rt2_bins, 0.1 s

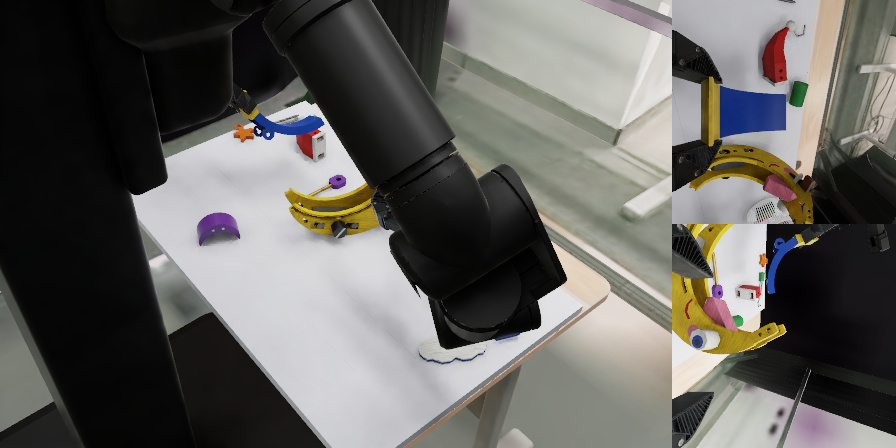R 329 -94 183, 45 88 -17, 88 -41 23, 108. L 224 252 177, 54 -47 -70, -18 -88 45, 61. Camera -320 -720 898, 45 58 -68, 79 -61 0

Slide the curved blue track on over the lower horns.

0 130 131 127 127 127 130 69 128 128 128 128 128 128 208
